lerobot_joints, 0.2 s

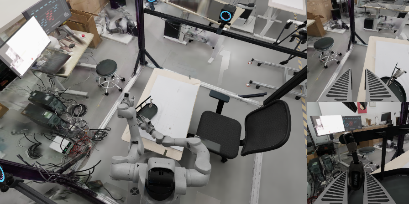R joints 0 -17 -110 -77 71 26 -26, 556 225 91, 68 68 -27, 66 -73 -15, 41. L joints 26 -15 -10 -115 85 74 -77, 663 284 270, 77 -2 -64, -3 -100 0, 35. Camera -101 41 1500, 51 3 -86, 8 -100 2
{"right_j1.pos": -0.3, "right_j2.pos": -16.9, "right_j3.pos": -110.1, "right_j4.pos": -76.7, "right_j5.pos": 70.7, "right_j6.pos": 25.6, "right_j7.pos": -25.7, "right_grip.pos": 34, "left_j1.pos": 26.2, "left_j2.pos": -14.8, "left_j3.pos": -10.2, "left_j4.pos": -114.7, "left_j5.pos": 85.4, "left_j6.pos": 73.5, "left_j7.pos": -77.1, "left_grip.pos": 29}

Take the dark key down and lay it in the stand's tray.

{"right_j1.pos": 0.3, "right_j2.pos": -17.6, "right_j3.pos": -110.1, "right_j4.pos": -77.9, "right_j5.pos": 70.8, "right_j6.pos": 25.2, "right_j7.pos": -26.5, "right_grip.pos": 0, "left_j1.pos": 26.2, "left_j2.pos": -14.8, "left_j3.pos": -10.2, "left_j4.pos": -114.7, "left_j5.pos": 85.4, "left_j6.pos": 73.5, "left_j7.pos": -77.1, "left_grip.pos": 30}
